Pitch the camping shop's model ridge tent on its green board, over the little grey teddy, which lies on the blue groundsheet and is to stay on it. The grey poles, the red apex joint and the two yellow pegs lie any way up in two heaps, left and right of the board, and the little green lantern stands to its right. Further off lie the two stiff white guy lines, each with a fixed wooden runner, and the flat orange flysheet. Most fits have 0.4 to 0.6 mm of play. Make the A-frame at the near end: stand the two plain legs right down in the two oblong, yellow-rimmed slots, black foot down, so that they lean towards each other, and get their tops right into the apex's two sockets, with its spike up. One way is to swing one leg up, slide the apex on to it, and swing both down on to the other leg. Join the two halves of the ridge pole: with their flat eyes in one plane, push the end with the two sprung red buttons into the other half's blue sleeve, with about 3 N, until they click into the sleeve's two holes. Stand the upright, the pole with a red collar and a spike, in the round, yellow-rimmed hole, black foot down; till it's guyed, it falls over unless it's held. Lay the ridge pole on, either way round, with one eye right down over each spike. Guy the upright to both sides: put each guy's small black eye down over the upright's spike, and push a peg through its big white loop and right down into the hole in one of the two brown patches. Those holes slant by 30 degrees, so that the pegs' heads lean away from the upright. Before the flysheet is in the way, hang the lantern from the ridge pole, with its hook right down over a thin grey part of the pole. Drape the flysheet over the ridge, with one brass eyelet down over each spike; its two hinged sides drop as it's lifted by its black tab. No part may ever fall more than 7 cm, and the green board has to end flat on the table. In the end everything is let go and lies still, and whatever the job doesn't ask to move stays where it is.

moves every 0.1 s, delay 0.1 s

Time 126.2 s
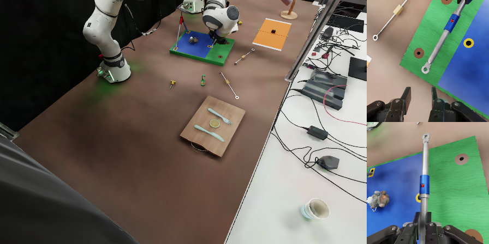C556 R548684541490581558584539461012e449570489 L563670589526595484404524483034e526545697

R463478513490525501490 L523520558495456498500
R454473515490529501490 L523523560493455497500
R446470515491531501490 L524526560492455495500
R443467516493531500490 L525528558492456494500e488502497
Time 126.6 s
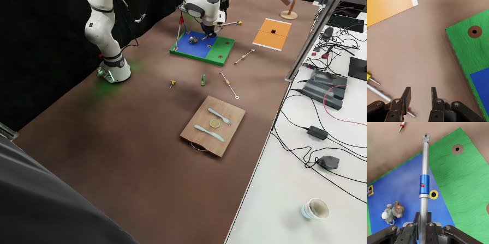C556 R533675547507587548561534429012e430554495 L573678614535594497438521425034e515545700

R443467515495530499490 L526532556491456493500e497503487
R443467515497530498490 L528535554489454491500
R446469514498529497490 L526537547489458490500
R450470513499528496490 L522536540490462489500
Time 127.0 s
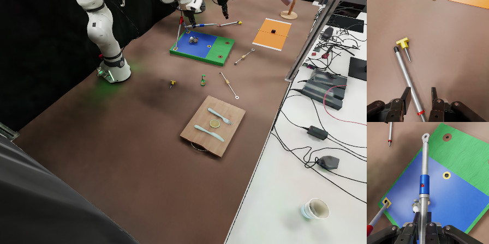C556 R510660554527589536524530408012e398543498 L584690636542590509498511401034e511546695

R452472513500527495490 L515527524492473491500
R454473511501527495490 L509521515495482494500
R462477508502526494490 L503510505498492497500
R469481506503524494490 L500502500
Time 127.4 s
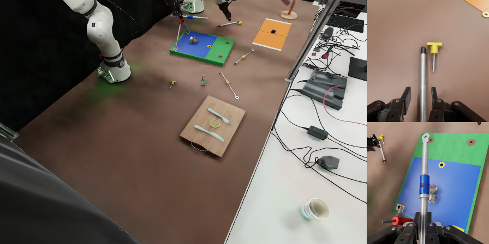C556 R490648560544586524488532406012e368545500 L590700646547587516532500405034e508552682

R481489503503517495490 Le506497502
R489494501502511497490 Le507497502
R498498499501506499490
R501500498
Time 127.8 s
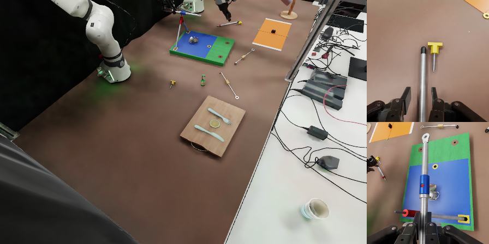C556 R483644562554583517470537412012e349553504 L590700646548586517533500406034e508552682

hold
hold
hold
hold
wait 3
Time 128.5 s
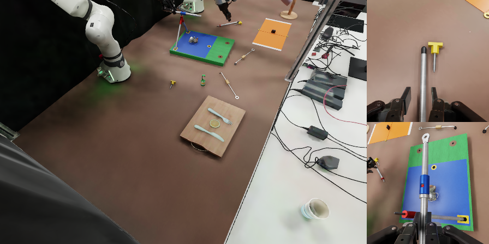C556 R483644562554583516469537412012e348553505 L590700646548586517533500406034e509552682

hold
hold
L501503500
L502506500
L503507500
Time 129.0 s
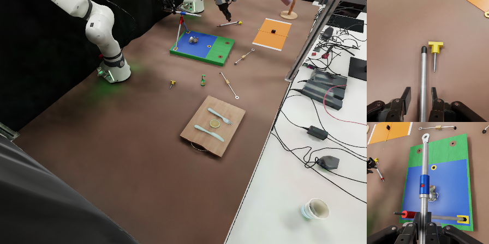C556 R483644562554583516469537412012e348553505 L590701646547586517534500406034e509552681

L504507500
L504507500
L504507500
L504507500
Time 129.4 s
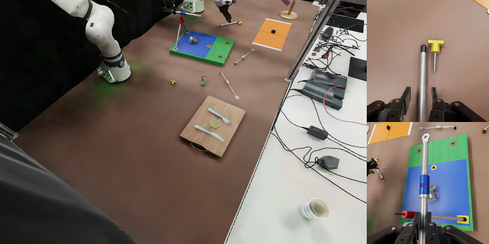C556 R483644562554583516469537412012e348553505 L591704646547587517534500406034e510554677

L503507501
L503506501
L502506500
L501507499e503505492
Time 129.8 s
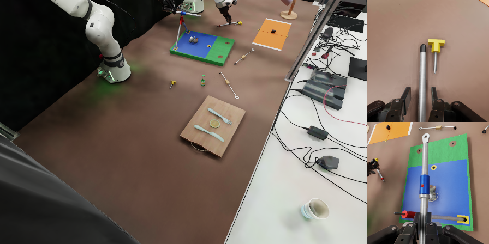C556 R483644562554583516469537412012e348553505 L592706646547587517533500406034e510556673

L501508499e503506490
L502508500
L502506500
L501504500500500500466
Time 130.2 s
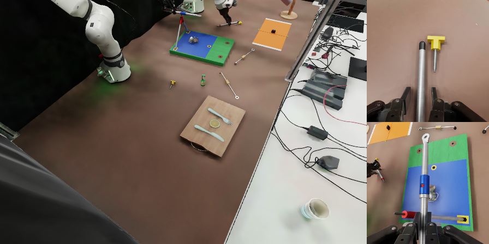C556 R483644562554583516469537412012e348553505 L592709646547587517533500406034e511557670

L500501500500500500466
L500501501500500500470
L499501503500500500479
L499501503500500500488
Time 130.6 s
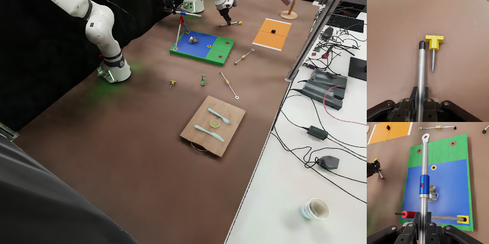C556 R483644562554583516469537412012e348553505 L593709645547587517533500406012e511558669

L499501503500500500488
L499501503501500500488
L499501503
L499501503
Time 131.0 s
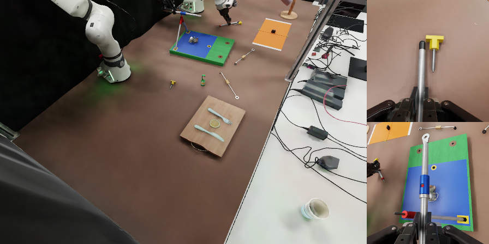C556 R483644562554583516469537412012e348553505 L592709646547587517533500406012e511558669

L499501502
L499501502
L500497502
L500493502
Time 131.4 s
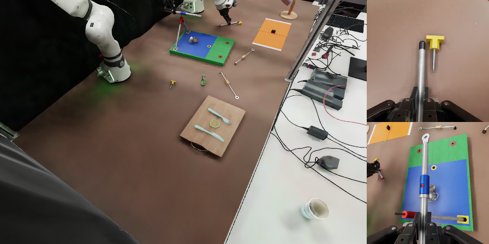C556 R483644562554583516469537412012e348553505 L592709646547586517533500406012e511558670

L500483500
L501475496
L499471495497500502490
L498471495496499503490
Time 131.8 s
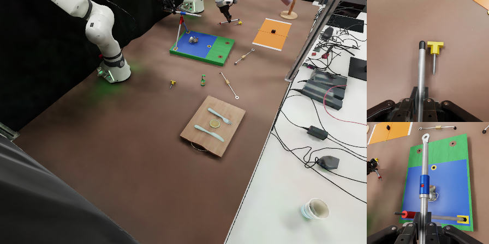C556 R483644562554583516469537412012e348553505 L592703646547587517534500406012e512553678

L495473491493498505490
L493474485490497507490
L485474472485495511490
L478473463482494514490
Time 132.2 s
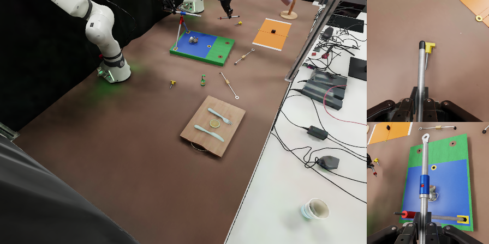C556 R483644562554583516469537412012e348553505 L590692641539592508538491408012e516546694

L470472448479493518490
L465472441478492520490
L463475436478491522490
L463478436479492522490
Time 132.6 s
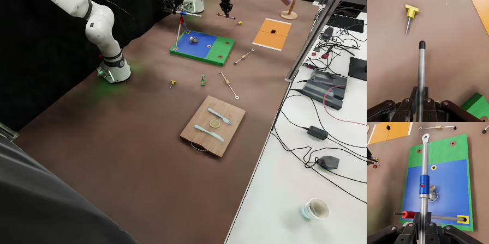C556 R483644562554583516469537412012e348553505 L578682621518597484552477418012e519544704

L464482436480493522490
L465484436481492522490
L467487438482493521490
L470489441483494520490
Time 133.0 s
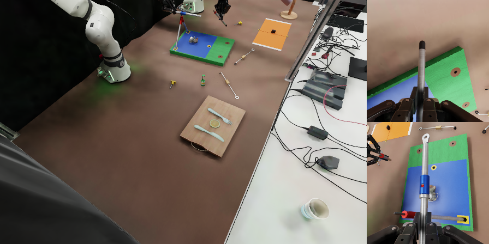C556 R483644562554583516469537412012e348553505 L562675596492591459569475432012e526544701

L472493443484494521490
L471494441484494523490
L472499442483494525490
L475505447483494525490
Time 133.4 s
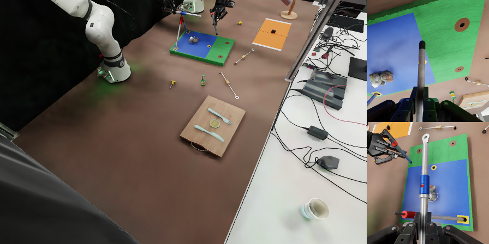C556 R483644562554583516469537412012e348553505 L548673572469573439582487444012e535547690

L485508464486496519490
L492508476490497513490e515514477
L498501490496498506490e501505490
L500498495
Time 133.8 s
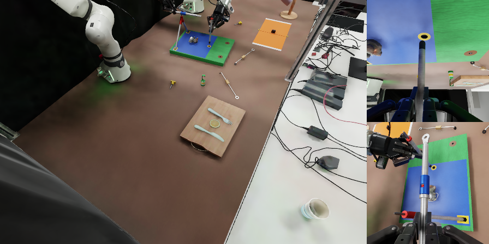C556 R483644562554583516469537412012e348553505 L542676560457552426586500450012e546554679

L503497498
L504498499
L502499499
L501498499
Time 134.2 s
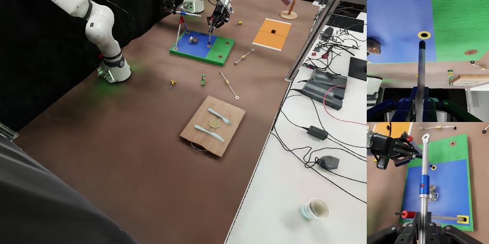C556 R483644562554583516469537412012e348553505 L541676559457551426587501450012e545554679

L501499499
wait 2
L501501498
L501503497
L501506497
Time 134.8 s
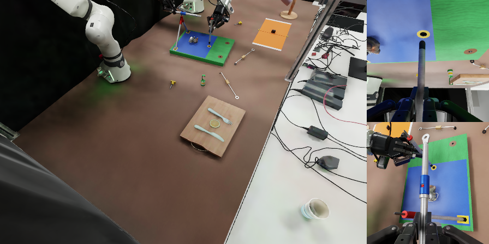C556 R483644562554583516469537412012e348553505 L541676559457551426587500450012e545554678

L500508499
L500508499
L501507499
L501508498
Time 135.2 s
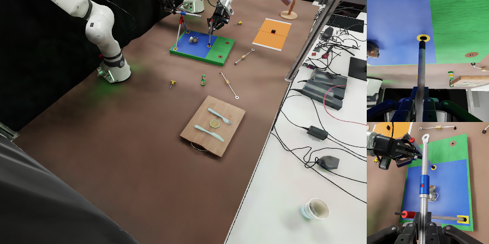C556 R483644562554583516469537412012e348553505 L541678558456551426586501450012e546555677

L501508499
L501508499
L501506499
L500504499
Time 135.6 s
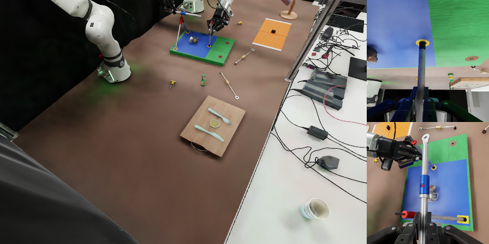C556 R483644562554583516469537412012e348553505 L541681558457551426586501450012e547556675

hold
hold
hold
R505500503
R509500505500501499490
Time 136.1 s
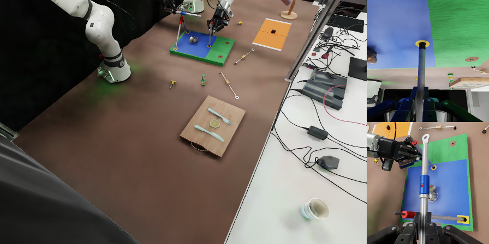C556 R483644562554583516469537412012e349553506 L541682558457551426587501450012e548557675

R526501515500502499490
R540502523500503499490
R549505528500503500490
R548508527500503500490
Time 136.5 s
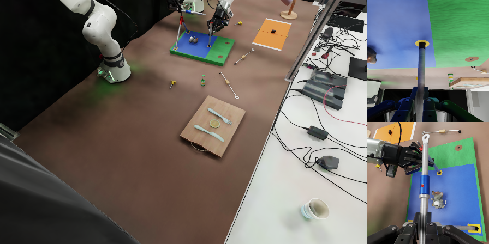C556 R494644568556582514467537413012e359550513 L541682558457551426587500450012e548557675

R529509519
R515508512500501499490
R504504504
R502501502
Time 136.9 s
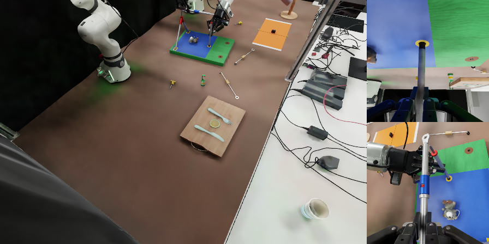C556 R505647575557581512465537414012e374549520 L541682558457551426587500450012e548557675

hold
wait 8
R499501500501501500490
R499503500
R499506500
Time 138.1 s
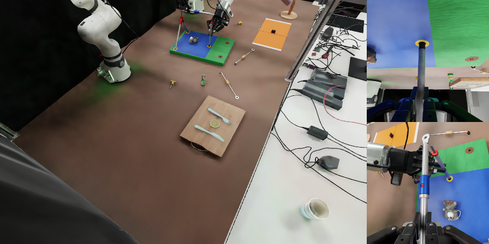C556 R505647575557581512464538415012e374549521 L541682558457551426587500450012e548557675

R500507500501501498490
R501508500
R500508500499500498490
R501507500
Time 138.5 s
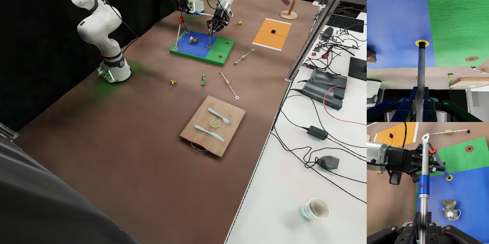C556 R505650575558581513465539415012e375549522 L541682558457551426587500450012e548557675

R501505500
R500504500
R499503501
hold
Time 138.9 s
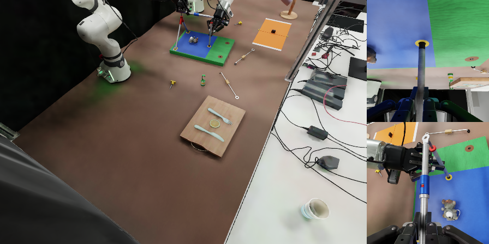C556 R505652575558580512465538414012e376549523 L541682558457551426587500450012e548557675

hold
hold
hold
hold
hold
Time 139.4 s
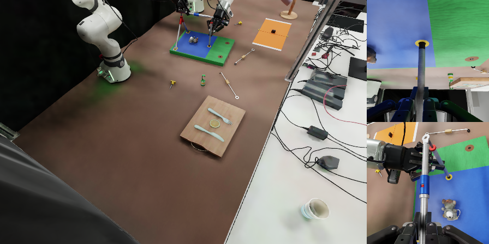C556 R505652575558580512465538415012e376549523 L541682558457551426587500450012e548557675

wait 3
R500501499
R500504499
R500506500
R500508500501500501490
R500507501
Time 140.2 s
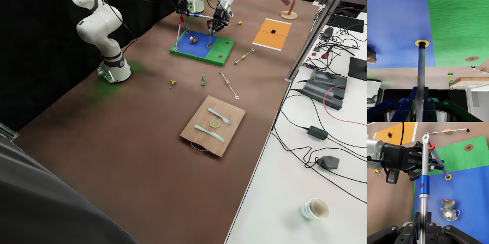C556 R505654575559580512465538415012e377550524 L541682558457551426587500450012e548557675

R501507500
R501507501501500501490
R500508501
R500508500
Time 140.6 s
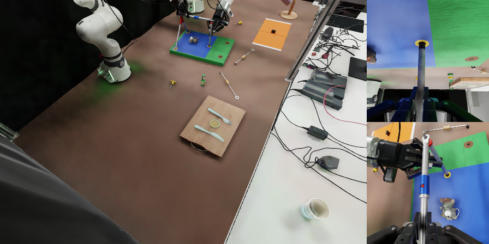C556 R505657575558581513464539415012e379549524 L541682558457551426587500450012e548557675

R500505500
R500502500
hold
hold
